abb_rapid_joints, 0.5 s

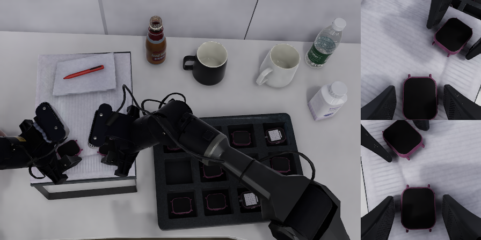R joints 50 112 -100 19 53 -40, 268 127 160, 7 55 -83, 99 -13 0, 54. L joints 0 67 -48 -32 57 67, 259 214 159, 34 -44 -83, -80 -59 -1, 53. Camera -14 21 933, 41 -5 -91, 1 -100 6
T_ROB_R: MoveAbsJ [50.1,112.1,-99.8,19.0,52.5,-40.4], vmax, fine, tool0;
T_ROB_R: g_MoveTo 53.8;
T_ROB_L: MoveAbsJ [0.5,67.3,-47.9,-31.8,56.6,67.0], vmax, fine, tool0;
T_ROB_L: g_MoveTo 52.9;

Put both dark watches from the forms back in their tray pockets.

T_ROB_R: MoveAbsJ [50.3,111.9,-100.0,19.2,52.7,-40.6], vmax, fine, tool0;
T_ROB_R: g_MoveTo 54.0;
T_ROB_L: MoveAbsJ [0.3,67.3,-47.9,-31.8,56.6,67.0], vmax, fine, tool0;
T_ROB_L: g_MoveTo 53.8;
